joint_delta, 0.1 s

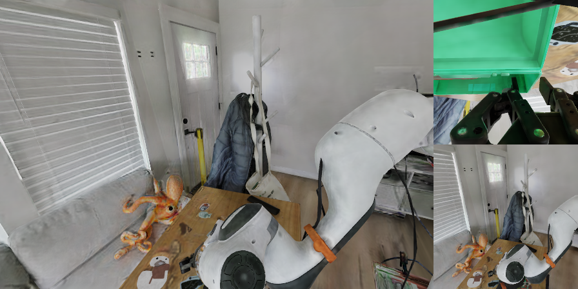R joints -23 12 52 -124 -75 129 115, 604 179 58, 59 -39 -71, 56 83 1, 36. Camera 323 489 578, 49 -79 -36, -86 -51 -6

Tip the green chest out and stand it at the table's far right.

R505510498499491496504501
